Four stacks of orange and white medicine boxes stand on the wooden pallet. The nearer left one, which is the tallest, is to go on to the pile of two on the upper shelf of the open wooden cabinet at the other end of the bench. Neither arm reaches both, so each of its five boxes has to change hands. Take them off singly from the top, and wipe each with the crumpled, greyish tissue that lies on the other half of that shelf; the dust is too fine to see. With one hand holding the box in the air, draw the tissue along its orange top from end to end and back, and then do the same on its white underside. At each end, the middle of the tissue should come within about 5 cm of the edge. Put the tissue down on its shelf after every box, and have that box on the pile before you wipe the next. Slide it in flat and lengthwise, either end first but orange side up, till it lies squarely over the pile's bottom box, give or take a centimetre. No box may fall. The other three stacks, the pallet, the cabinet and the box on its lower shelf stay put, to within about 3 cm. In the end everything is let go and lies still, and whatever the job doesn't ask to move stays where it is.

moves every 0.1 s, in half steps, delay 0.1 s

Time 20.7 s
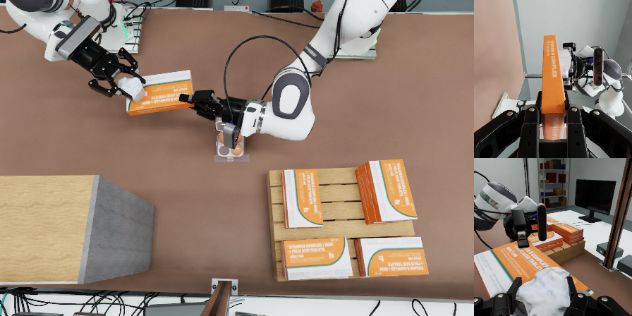C571 R434669354580531449447500415057e364588486 L462675350403500523500400500027e597615411

R459352477 L506504498
R461340471 L504512500
R465340469496506500490 L502526504500500494490
R473382479496502498490 L498530508544500481490
R477424481 L498530510550500481490
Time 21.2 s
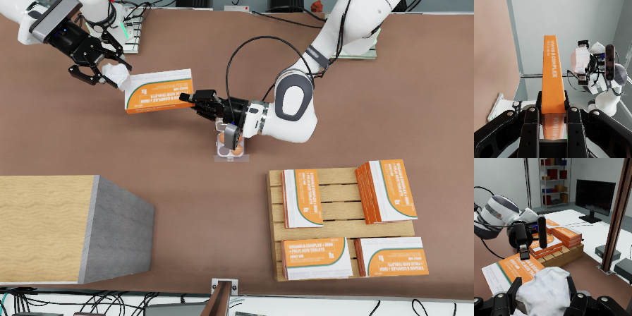C571 R430650353580534451447500415057e362590494 L463672349403497524502400495026e598615411

R482452486498496498490 L498526508581500472490
R484462484 L498524504567500476490
R488462494500484498490 L500522502587500472490
R490462500500474498490 L500520500603500467490
R494462510500458498490 L500522500621500463490
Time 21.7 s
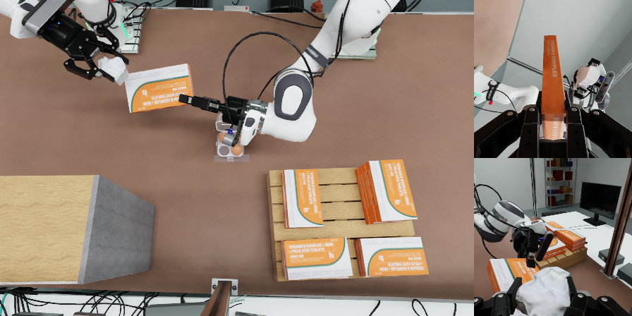C571 R431649356584534458455500411056e361590495 L463672350403498525488418444026e598615411

R496462510500450498490 L500522500629500463490
R496466506498444500490 L500522500631500463490
R498474502496442500490 L500524500633500463490
R498480494496446502490 L500524500633500461490
R496484490496450502490 L498526498635500461490
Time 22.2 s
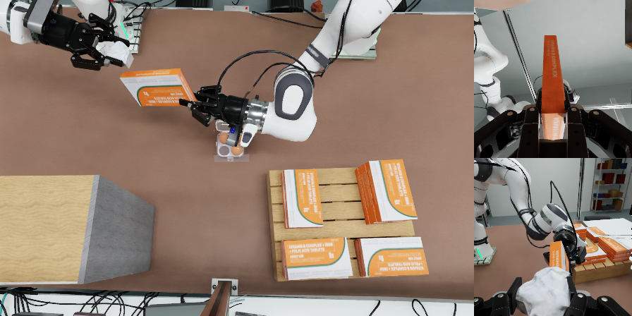C571 R434646366594532487486502401056e360589488 L463672350403498524476486404026e599615411

R494486482496462504490 L498526498635500461490
R491488476496474504490 L498526498633500463490
R491512468494486506490 L498526500633500463490
R491534466494492506490 L498526500635500463490
R493586460494496506490 L498526500637500460490
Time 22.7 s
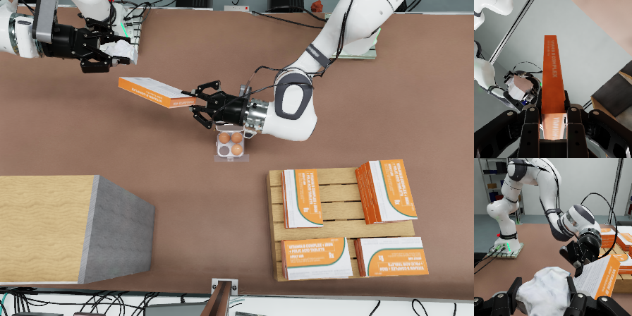C571 R436647368595531507507502400056e361587475 L463672350403498524481571432026e599615410

R491574460496498504490 L498526500601500469490
R493610454 L498526498603500469490
R493576454 L498526498575500476490
R495568452496506502490 L498526498548500483490
R497558450496506502490 L498524498522500491490
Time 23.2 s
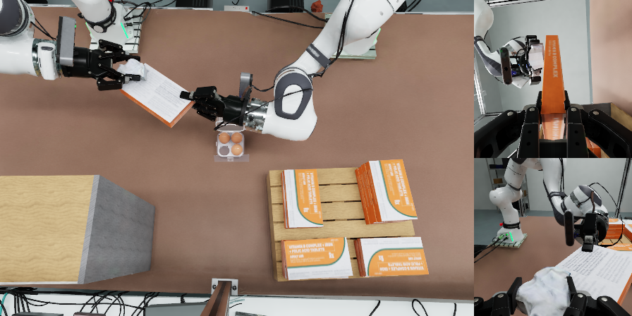C571 R436665367594533511511502401056e363587466 L463672350403499525497600493026e600615410

R495536454494508502490 L496520500508500496490
R493522456494506502490 L494512502
R491512458494508502490 L492502504
R491506460496508502490 L492498504
R503510448496508504490 L492496504
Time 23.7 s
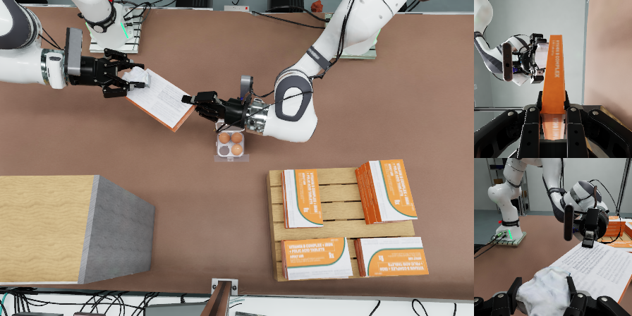C571 R437670366594532511511502401056e364587461 L464675349403500524500600499025e600616409

R516516438496506504490 L494496502
R540516419496506504490 L496496500
R562518404496504504490 L496496500
R575518392 L498496498
R583520388 L496496498
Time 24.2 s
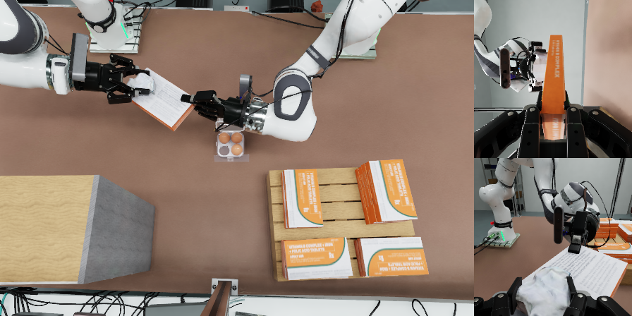C571 R443670359595531508508500400056e366588457 L463675350403500524500600500025e600616409

R585518386 L496496498
R587516386502502506490 L496494500
R573512396504502506490 L498494502
R562508408504504506490 L498492502
R538506429504504506490 L498494502
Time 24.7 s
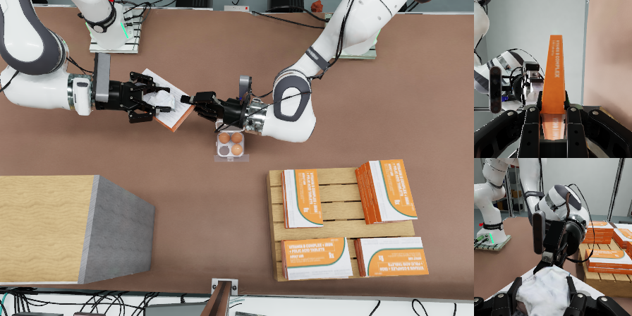C571 R458669346595531509510499401056e371592444 L463676349403500524500600500025e600616409

R521506445502506506490 L500496502
R495504470502506506490 L500498504
R476502489502506506490
R446502517502506506490
R417500544502506506490
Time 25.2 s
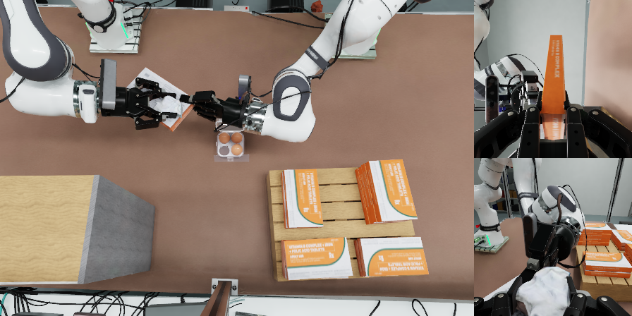C571 R461669342595531509510499401056e373593441 L463675350403500524500600500025e600616409

R390502567502506506490 L504502500
R370506585502504506490 L508502494
R364510598 L512504488
R369512603500500506490 L512504486
R390516591498498506490 L510504488
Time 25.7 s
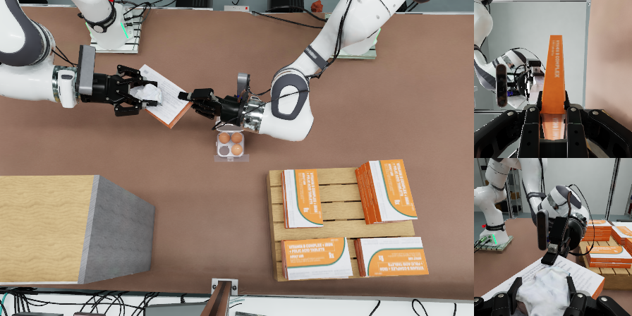C571 R446668352595531507507501400056e368589451 L462675351403499526499600500025e599616409

R412520576498498506490 L508502492
R441494550498498506490 L504502498
R461468531498498508490
R472468517498498508490
R478470511500498506490
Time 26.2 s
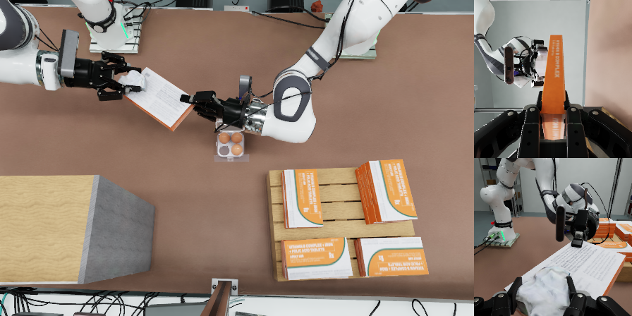C571 R435668362595531507507499400056e363587461 L463674349403499525499600499025e600616409

R480478507 L498508504
R480482505 L498512506
R480482503 L498512506
R480482503 L498512506
R482480500 L498510504
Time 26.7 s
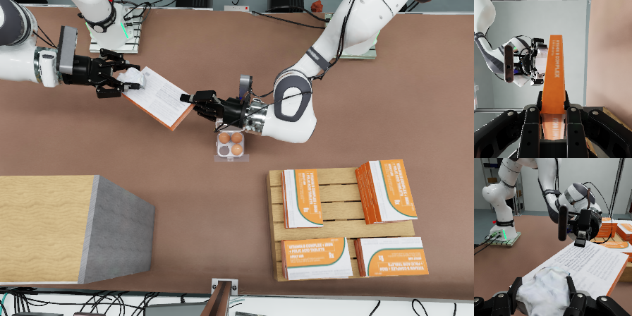C571 R435668363594532507508500400056e363587463 L463674349403499525499600499025e600616409

R486482498 L498506502
R492488496 L498504500
R498496496
R502502496
R504504498
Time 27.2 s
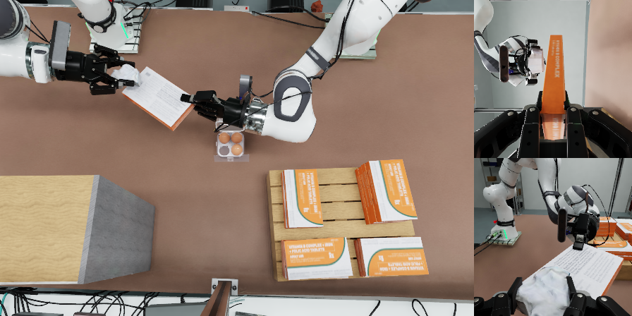C571 R432665364594533507507500400056e362587465 L463675350403499525499600500025e600616409

R504504498
R502504498
R502504498
R502504498
R502504496
R502504496
R502504496
R502504496
R502502498
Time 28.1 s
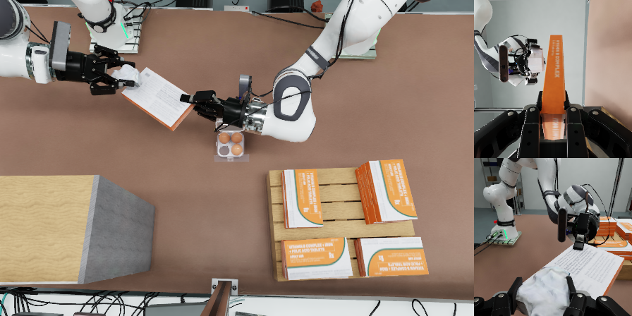C571 R432665363594533507507500400055e362587465 L463675350403500524500600499025e600616409

hold
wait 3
R496486496
R488472492
R453456467500510500490
R419444446500520500490
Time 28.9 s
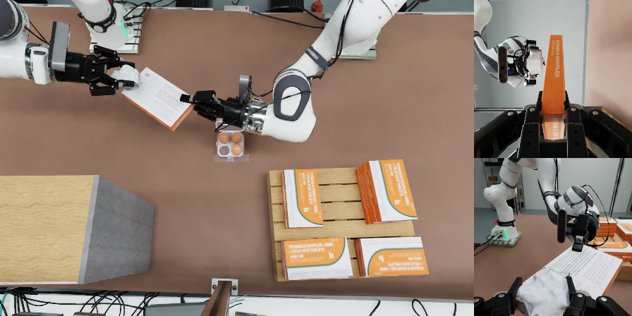C571 R432663362594533507508500400055e362587465 L463675350403500524500600499025e600616409

R378476423502540500490
R354510412502556500490
R346542408502566502490 L500500500480500505490
R348558408502572500490 L500500500458500509490
R354562408502576498490 L500500500424500518490
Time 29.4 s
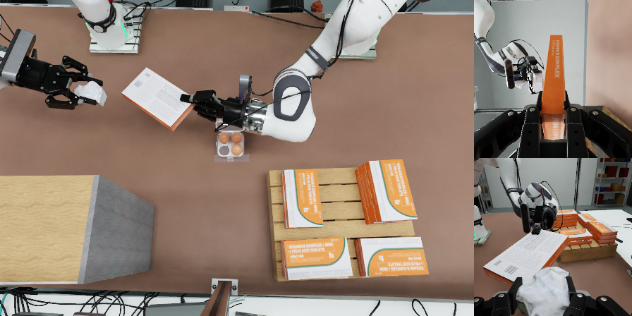C571 R409664346592536482481500402055e360587465 L463675350403500524498600494025e600616409

R354564408500576496490 L500500500401500525490
R352568406498574498490 L500500500385500529490
R347572404498574498490 L500500500379500531490
R345576402498574500490 L500498502377500531490
R343580402500572502490 L500498502375500531490
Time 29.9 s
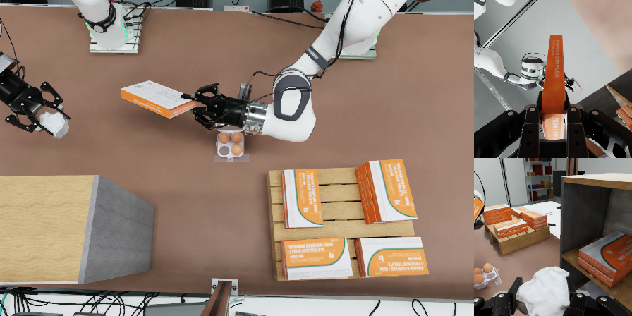C571 R381675327574535443438502421055e359588462 L463675350403500524484573434025e600616409

R341582402500572502490 L500498502375500531490
R337580398500572504490 L500498502375502531490
R347574388500568504490 L500496502375502531490
R361572380502564504490 L502496504375502531490
R401558369502548504490 L502496504375502531490
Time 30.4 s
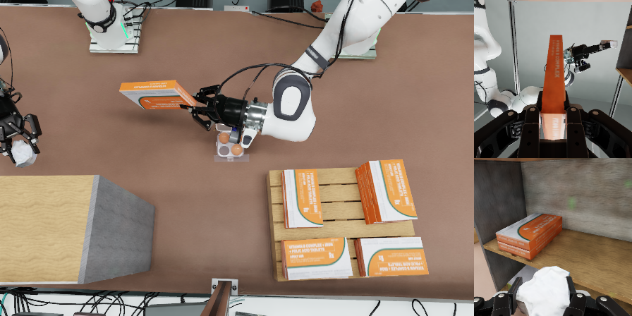C571 R354688308542535416410502456055e360591448 L463676349403500523477496403025e599616409

R434548362502536504490 L502496504375502531490
R468538357504526504490 L502494504375504531490
R484532356504522504490 L502494504375504531490
R490530360504520502490 L502494506373504531490
R490530362504520500490 L502494506373504531490
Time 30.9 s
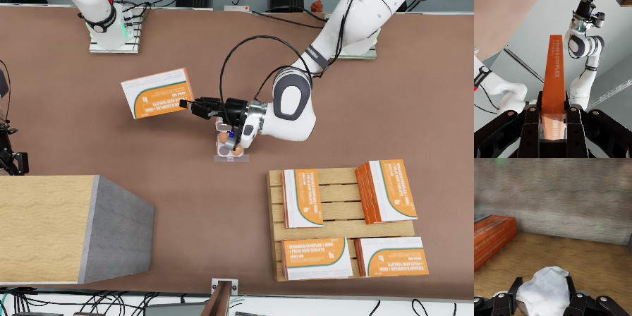C571 R346693284526536410404500473055e362600428 L463676349403501522486422440025e599616409

R487538394502518500490 L502494508391504527490
R486548424502514500490 L502496508409504522490
R485542460502512500490 L502496508442506515490
R482528482504510498490 L504496506470506509490
R482510496502510498490 L504498508486510504490
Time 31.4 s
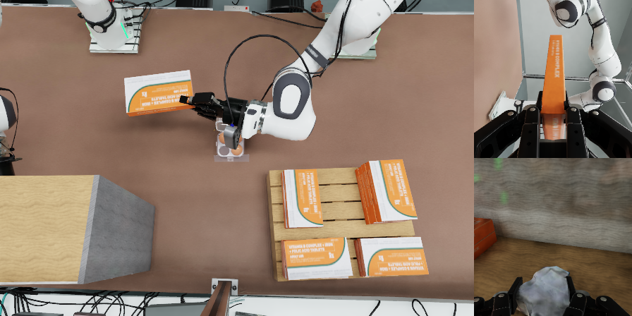C571 R347700267522536409403499476055e365610414 L463675349403501522498400496025e599615410

R480500503502510498490 L504498510494514502490
R480498507502510498524 L504500512496522502490
R482500508502510498524 L502504514496526500490
R484488514502508498529 L500506510498530500490
R489474522502504500523 L498512506500530500490
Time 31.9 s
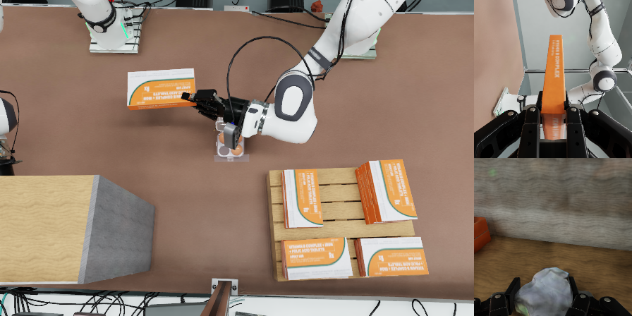C571 R345701266519537409402500479073e365610414 L464674352405501530500400502025e599616409

R491460556500500500515 L494516504502528500490
R492452590500496500505 L492520500502526500490
R495462634500490498505 L492520500504522498490
R502472666500484500500 L492520498504518498490
R515480686502478498500 L494518498504514498490
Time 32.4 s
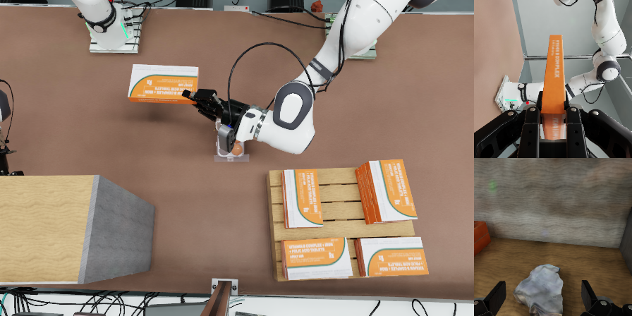C571 R341696274518537409402501481089e364605420 L465674353408500539500400502025e598620407

R525484693504474498500 L494516498502512498490
R557480677516466488500 L496516498502510498490
R586474656527458477500 L498516498502510498490
R607468629539456467500 L498512494502508500490
R615466607545456465500 L496506492
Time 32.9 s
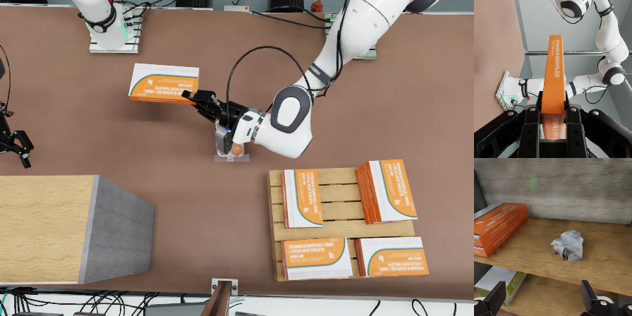C571 R348693303538546420408513464089e360593440 L464676354410501544499400501025e597623405

R613472597549458463494 L496498492
R608478593551458463494 L496494496
R604482593551458465492 L498492500
R598482590553458465500 L500494502
R594480584553458467500 L502496504
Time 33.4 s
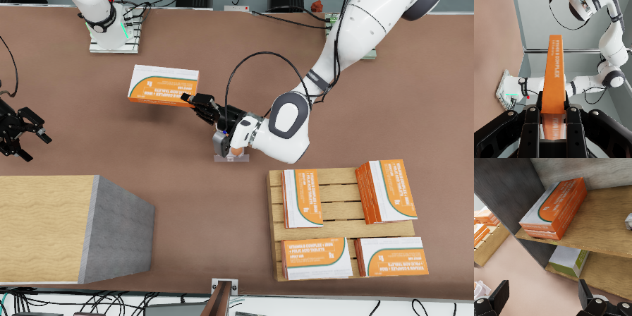C571 R369688318568553450427548451081e360591446 L463676352411500545500400501025e596625403

R592480582553458467500 L504498504
R590488576555458469500 L504500504
R588494574557458469500 L504500504
R586498572557456469494 L504500504
R584500570557456469494 L504500504
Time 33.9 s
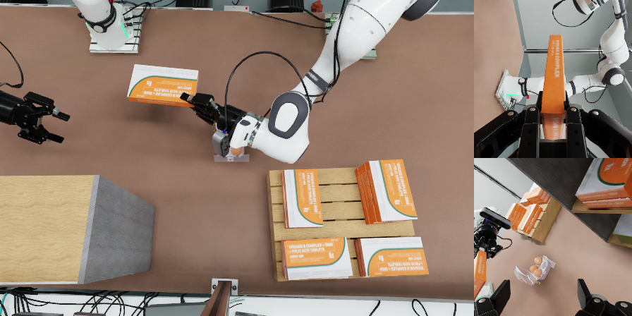C571 R389681332589544485454577456081e359593441 L463676352411500545500400501025e596625403

R584498570557454471492 L504500504
R586496572557454471500 L504500504
R584494572557454471500 L504498502
R584490572555454471500 L504498502
R576488566551456471500 L504496500
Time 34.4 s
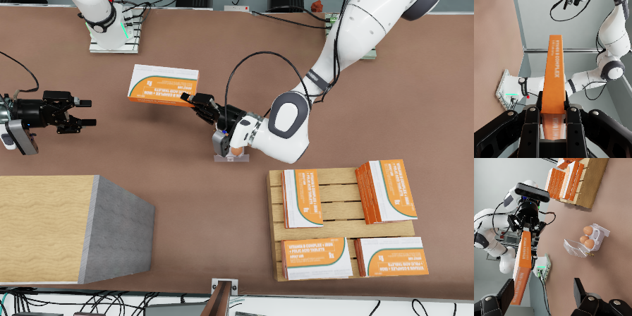C571 R405678343595525519480595475073e360599428 L463677353411500545500400501025e596625404

R570484560549460471500 L504498500
R551486543539470477500
R535486529530480481500
R514488516520488487500
R502486510512494492500
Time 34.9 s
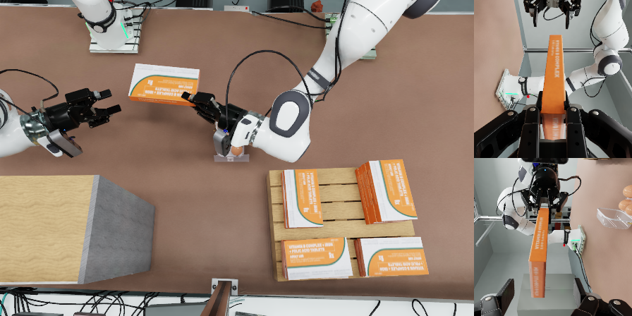C571 R418677352591504541497600496073e362607418 L464676353411500545500400501025e596624404

R496486506508496496500
R494486504508498496500
R494488506508498496500
R496490506508498496500
R498494504506498496500
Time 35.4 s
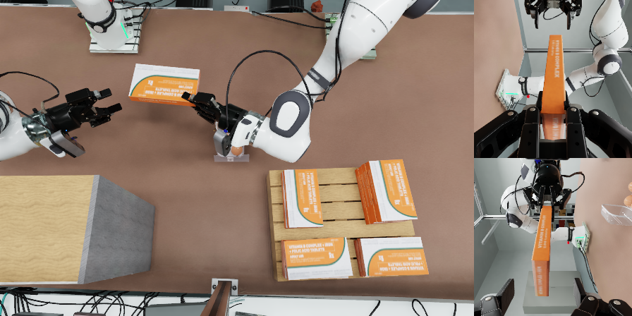C571 R418676353590502543499600498073e362608416 L464676353411500545500400501025e596624404

hold
hold
hold
hold
hold
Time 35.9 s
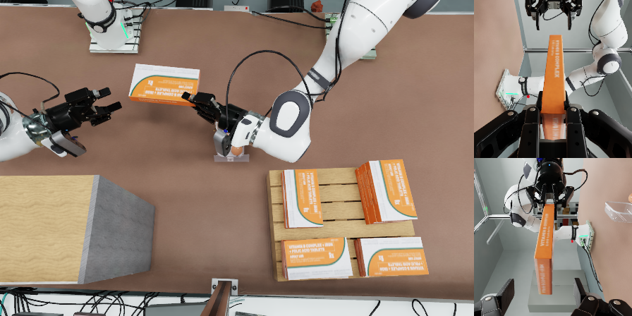C571 R418676353590499544500600501073e362609416 L464676353411501545500400501025e596624404

hold
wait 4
R508498508
R518498514500502502500
R543498527500502504491
R567498540500504504491
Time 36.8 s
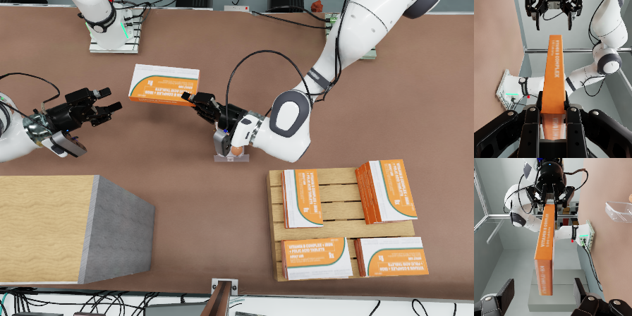C571 R418675353590499544501600501073e362608416 L464676353411501545500400501025e596624404

R583500550500506506483
R591498556498506506491
R575498550498506506489
R557496543498506506500
R531498529498506506500
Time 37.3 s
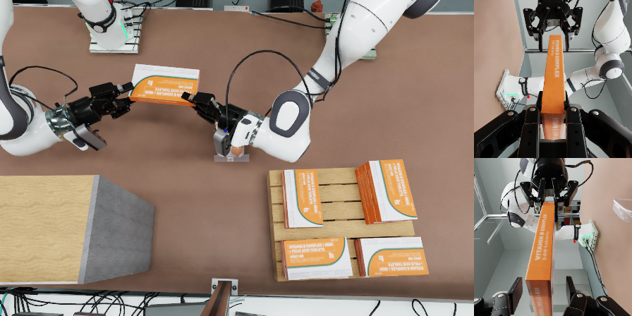C571 R433675360589499545501600502053e366605419 L464676353411501545500400501025e596624404

R514500518498506506500
R506500512498506504500
R504500510498506504500
R504500510498506504460
R504502510496506504460
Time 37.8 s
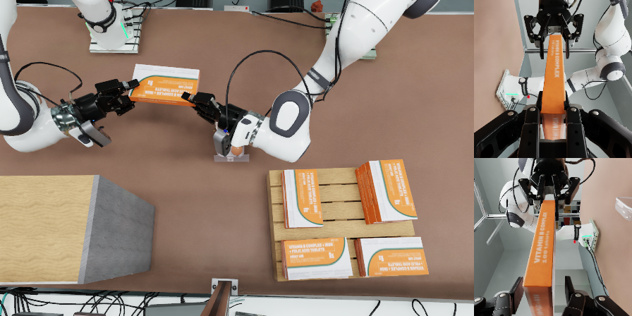C571 R434675361590499544500600502053e366604422 L464676353411501545500400501025e596624404

R504500510496504504460
R504498510496502504464
R504502508498500502475
R504502506498500502475
R504502504498498500476
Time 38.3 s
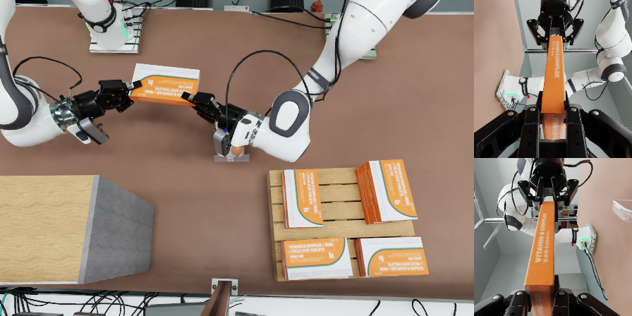C571 R434675361591501541498600501025e366602424 L464676353411501545500400501025e596624404

R504502504
R504502504
R504502504
R504502504
R504502504 L500498498502500500514
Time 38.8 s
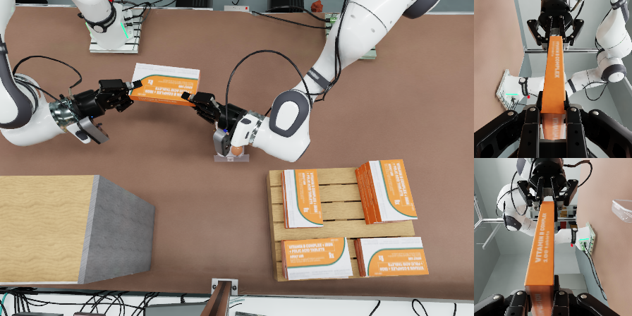C571 R434675362591501541498600501025e367602424 L464676353411501545500400501025e596624404

R502502504 L500498498502500500512
R502502502 L500498498502500500512
L500500498502500500507
R492502494
R484502490 L500506502
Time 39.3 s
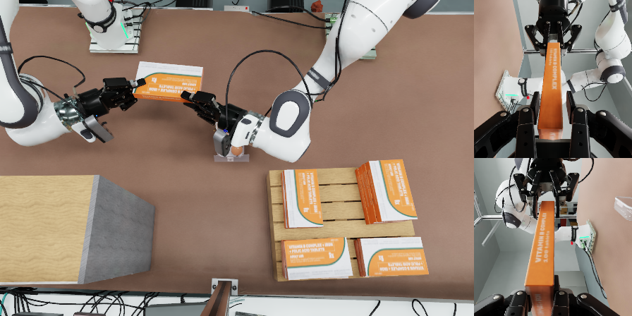C571 R437675363590501543498600500025e367602424 L464675352410500544501400501037e596624404

R484500488 L500506502
R484500490
R490500492
R496500496
hold
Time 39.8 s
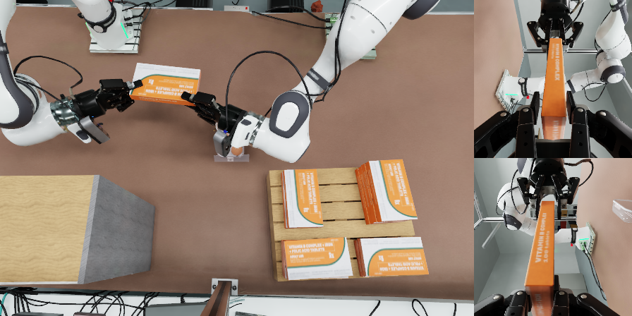C571 R434675362591501541498600500025e367602424 L464676352410500544500400500037e596625404

L514498496
L528498487
L567498468498500498513
L603498451498500496513
R496498498500504500490 L640504436494496486519
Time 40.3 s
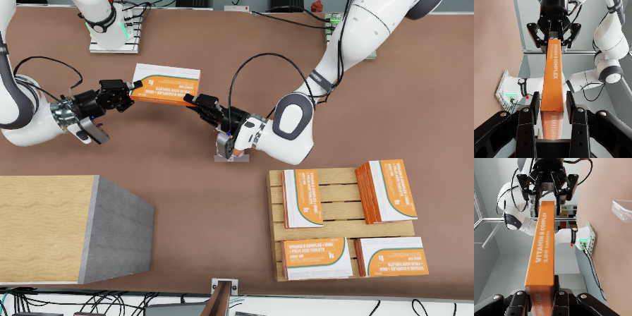C571 R435675362591501541498600500025e367602424 L467676349410499544501400500043e598624403

R488498494500512500490 L666508430491494476507
R470500485500530500490 L676512431485490462506
R453502473500550500490 L678510437483488452500
R437500466500570498490 L677510443481486444500
R427496466500582498490 L675512443480482440500
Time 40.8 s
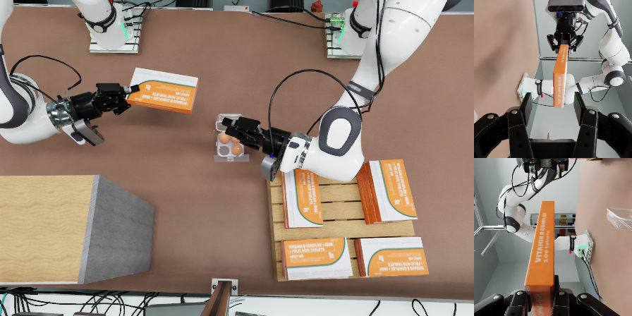C571 R431677358595502532498600500025e365601426 L495678331408515537486401505057e608620403

R421492470500588498490 L673516440478480441500
R421492474500588498490 L672520436478478441500
R421494478500588498490 L672522434478478441500
R421496480500588498490 L674522431481478442500
R419500480500586498490 L674522429481478442500
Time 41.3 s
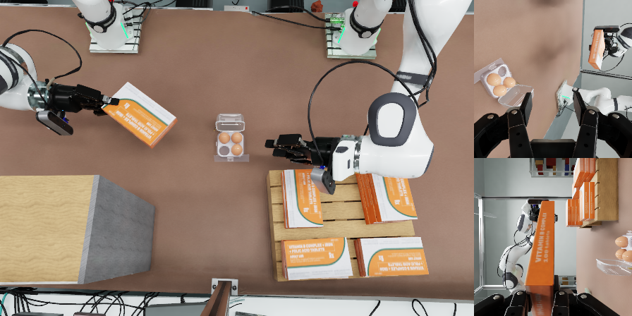C571 R417679348598500482500600500025e361593440 L526681315416549522452413512057e614610409

R418500482500586498490 L676520427481478442500
R414502482500586498490 L676516423479480443500
R412504484500584498490 L674512420479480445500
R417508480502582498490 L672508418479480445500
R421512474502580498490 L672508416479480445500
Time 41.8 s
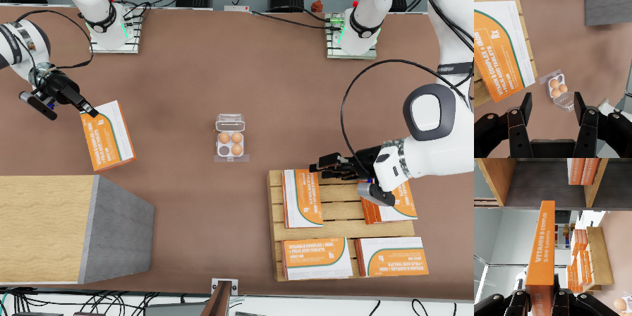C571 R402681339576498434501600497025e361589454 L558686299436577505424436512057e617607412

R443514443502560500490 L670508414479480443500
R462516417504540500490 L670510412479480443500
R477514393504522500490 L668512408479480443500
R485518370504514500490 L668514404479480443500
R492526358506508500490 L667520400481480444500
